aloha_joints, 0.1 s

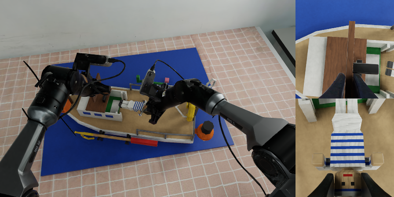R joints 27 105 -76 23 38 -52, 387 -52 116, 31 41 -86, 87 -48 8, 24. L joints -21 105 -99 1 57 -3, 441 120 207, 46 -15 -87, -32 -95 -1, 6. Camera 14 24 779, 53 -10 -84, -19 -98 0
[-0.364, 1.824, -1.724, 0.011, 1.002, -0.049, 0.06, 0.465, 1.830, -1.323, 0.404, 0.660, -0.900, 0.24]

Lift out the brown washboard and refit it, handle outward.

[-0.342, 1.806, -1.721, -0.012, 1.039, -0.004, 0.00, 0.451, 1.866, -1.366, 0.471, 0.704, -0.972, 0.00]
